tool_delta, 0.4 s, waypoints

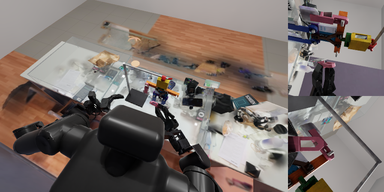R 89 679 322, -38 11 92, 58 -74 33, 24. L -127 721 370, 99 -10 6, 4 -17 -98, 103. Camera 894, 0 86 51, 100 0 0

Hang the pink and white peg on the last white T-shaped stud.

R471543462479464452476 L500501500500500500500
